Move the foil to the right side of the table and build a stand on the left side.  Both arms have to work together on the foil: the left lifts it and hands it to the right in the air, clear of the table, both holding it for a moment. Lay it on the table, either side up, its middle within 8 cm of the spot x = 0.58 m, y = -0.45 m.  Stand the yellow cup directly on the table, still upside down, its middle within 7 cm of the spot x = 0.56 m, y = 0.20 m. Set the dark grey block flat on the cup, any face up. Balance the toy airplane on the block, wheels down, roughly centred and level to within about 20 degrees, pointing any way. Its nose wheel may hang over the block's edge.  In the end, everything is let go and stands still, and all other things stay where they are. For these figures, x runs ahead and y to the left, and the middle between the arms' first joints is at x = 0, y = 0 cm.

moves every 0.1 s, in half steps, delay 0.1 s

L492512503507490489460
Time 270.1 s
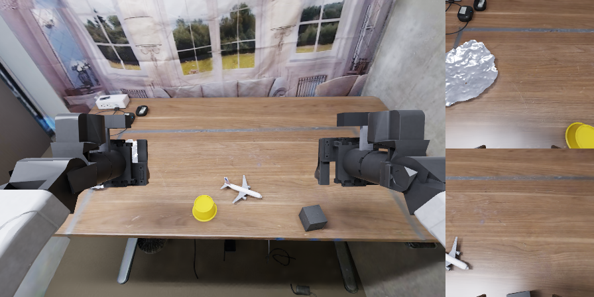C547 R565609330498568574600501502074 L442610331499568573600500501075

L483524508511478479460
L480538510516470469469
L476548511516464462491
L482546516519464460509
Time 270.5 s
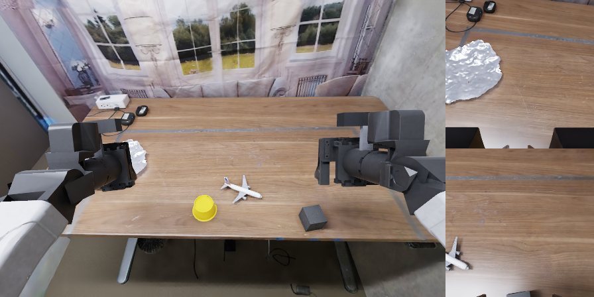C547 R565609330498568574600501502074 L439613331497564577599492511027

L485540520521464458500
L485534522523464459500
L483532524526462459500
L482532522526462459500
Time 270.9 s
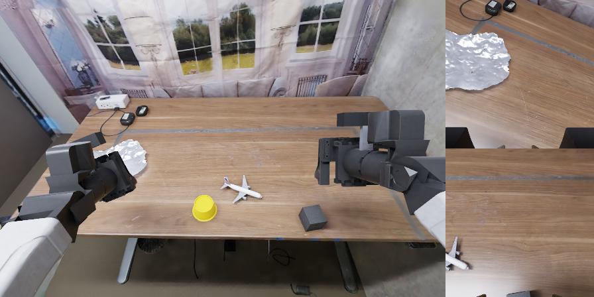C547 R565609330498568574600501502074 L435620333493559581592473528030

L480532520525462457500
L478532520525462457500
L478530520528460458500
L478532520526460459500
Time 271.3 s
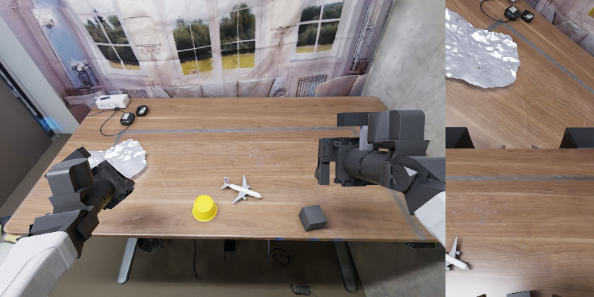C547 R565609330498568574600501502074 L431626335487552584578453541030

L476534519526460459500
L472534519526460459500
L469540519523458459500
L468546518522458457500
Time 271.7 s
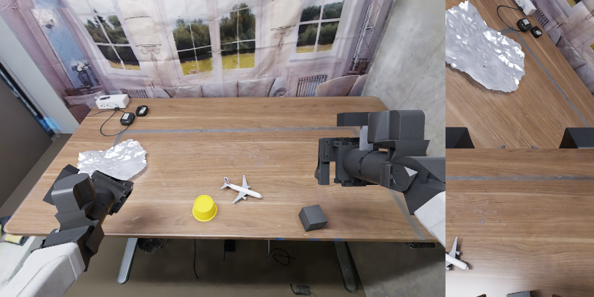C547 R565609330498568574600501502074 L429631337481544588560434546030

L470544516523458459500
L467542513523456459500
L467540513523456459500
L464538513525456457500
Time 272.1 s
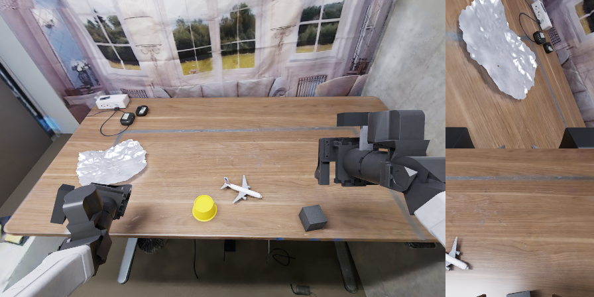C547 R565609330498568574600501502074 L425639339472541587536421549030

L464538513526456459500
L463538508526456459500
L465536507526454459500
L465534507526456459500
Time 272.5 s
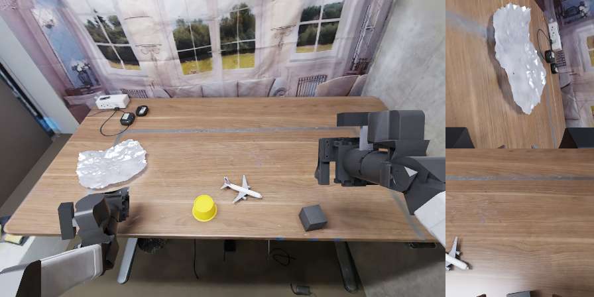C547 R565609330498568574600501502074 L421646341462540584510412546030

L465536507526456459500
L464536518521464468500
L464534526515474478500
L468526533512482486500
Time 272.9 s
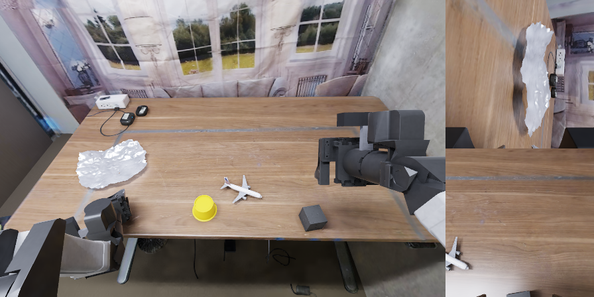C547 R565609330498568574600501502074 L416653343453540579487409538030

L474506528512488493500
L477498526509492495500
L479504519505494496500
L478514517
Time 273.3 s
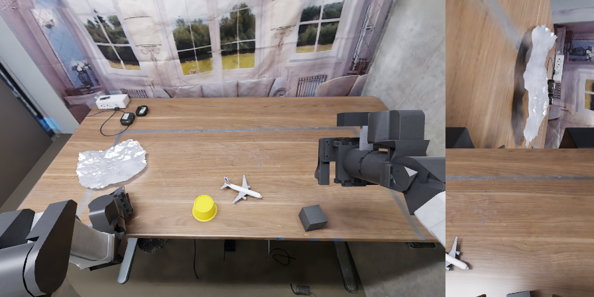C547 R565609330498568574600501502074 L413653349451537579482407532030

L483522514
L487524510
L489524509
L490524510
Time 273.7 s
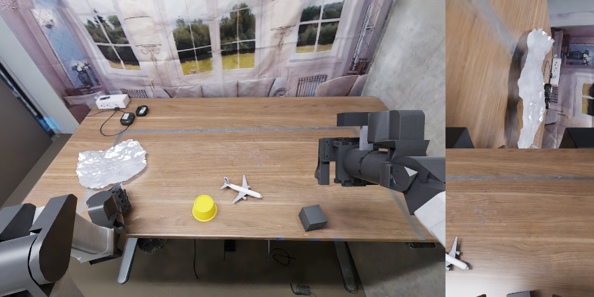C547 R565609330498568574600501502074 L410653352450536579481407531030

L490524510
L492526503
L496524498
L498526494495500497500
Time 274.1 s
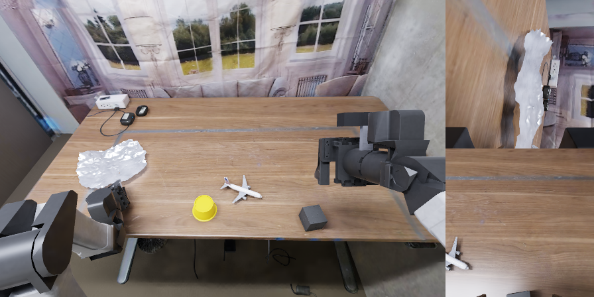C547 R565609330498568574600501502074 L409653354449535579481406530030

L499526496495500497500
L499524496495500497500
L499522496
L499516496
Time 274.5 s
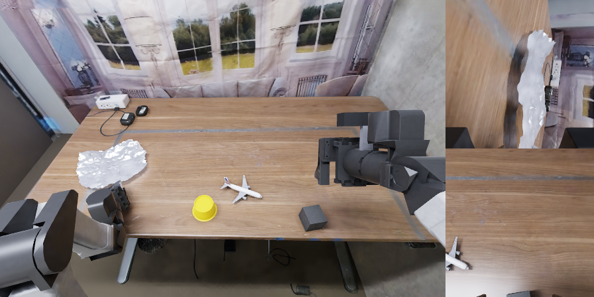C547 R565609330498568574600501502074 L409655354450537578480407531030

L500512497
L500506497
hold
hold
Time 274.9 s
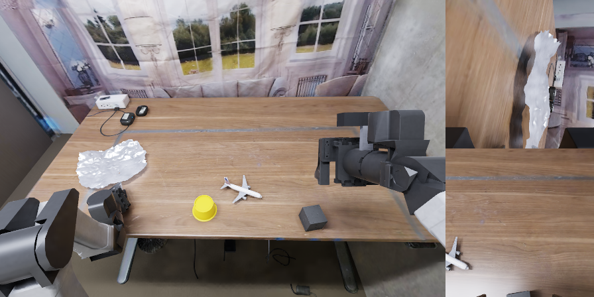C547 R565609330498568574600501502074 L409656354450538578480407532030

hold
R492504503501500507476 L491502515
R484506505498502514476 L484502531
R476510509498502520489 L480502539
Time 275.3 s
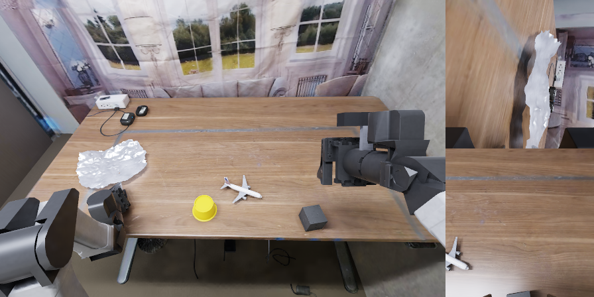C547 R564609330497567574600502502041 L408656355450538578479407531030

R470514511497502525510 L482502535
R467518513495502529500 L485508527
R466520514495502529500 L486516521493500501500
R466522512494502531500 L485518522492500499500
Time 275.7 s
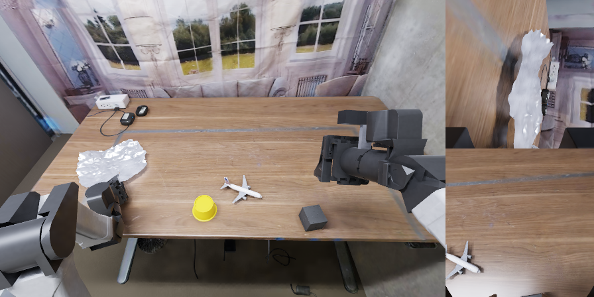C547 R561609331492567574599511501050 L405654361449535579480406528030

R467524510494502531500 L485518522492500499500
R467526510494502531500 L491516515492500499500
R466530509492502529500 L497516505490502500500
R466530509491502530500 L502518499490502500500
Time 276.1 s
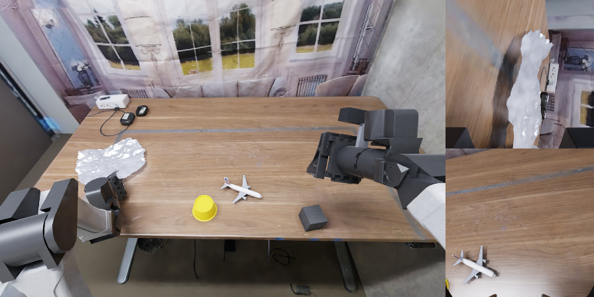C547 R557610333484566574597524500050 L402654364449535579479406528030

R466530509491502530500 L503518498490502500500
R466528509492502532500 L502516499493502501500
R468530508492502532500 L502514499493502501500
R468528508491502530500 L502512499493500501470
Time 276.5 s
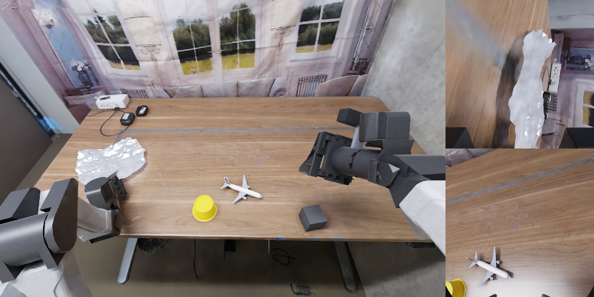C547 R552612335475564573593538498050 L402656364449536578479407530030

R466528509492502529500 L500508497496500501470
R466526509494502531500 L500504500498500501483
R465528507494502531500
R465526507492500532500 L504470499504500502500
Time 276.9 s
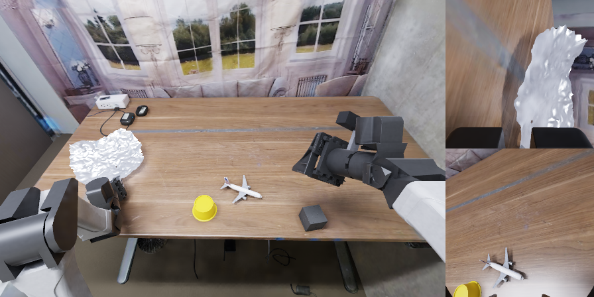C547 R549614336469562572588547497050 L403657364450538578480408532002

R466524509492500532500 L510440500508500504500
R465524510494500531500 L524414499509504505498
R466524509492502529500 L533390497512508509498
R466524509492502529500 L558402493507520509498
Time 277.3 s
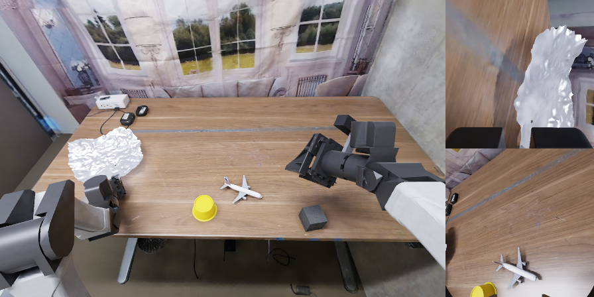C547 R544616338462558572581558495050 L403651364450537578481407531002

R466524509494502531500 L579434487499530508498
R466524509494500531500 L595474481488540504498
R465524507492500532500 L605494478481546505498
R465522507492500532500 L610498477481548505498
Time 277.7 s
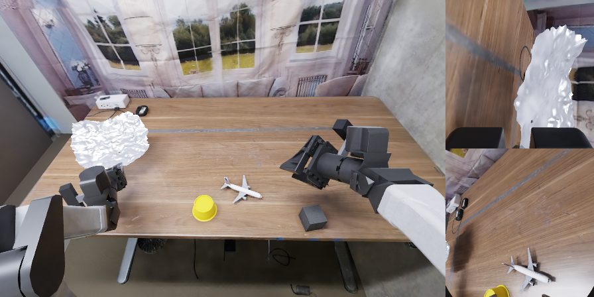C547 R541618340456554572573568493050 L412639365459532585489405531002

R464520506494500531500 L612492478481550505498
R461520505494500531500 L611490476484552505498
R461520505494498531500 L610488477484552505498
R459520507494498531500 L609484480485552504498
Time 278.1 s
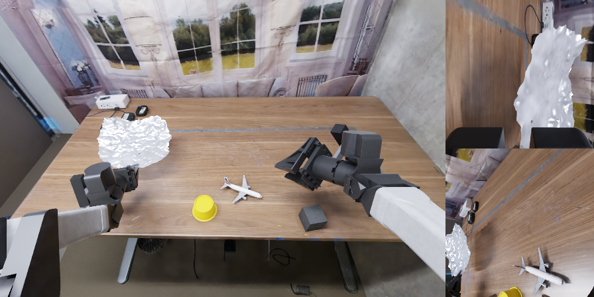C547 R537619342451549572563577491050 L427639362479540589500409541002

R461520505494498531500 L610474485488552504498
R461518505494498531500 L610468485489552506498
R460518504494498531500 L609466483491552505498
R461516505494498531500 L606468480489550506498
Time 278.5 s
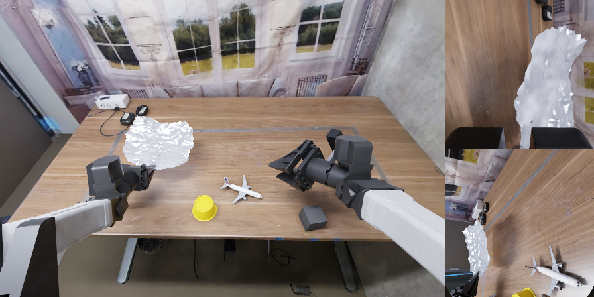C547 R533621343445543572552584489050 L443638361501547588512413547002

R460518504494498531500 L605470478488550504498
R462516504494500531500 L605472476488550504498
R461516503495500529500 L605470476488550504498
R472512499495498522500 L574480477492536503498
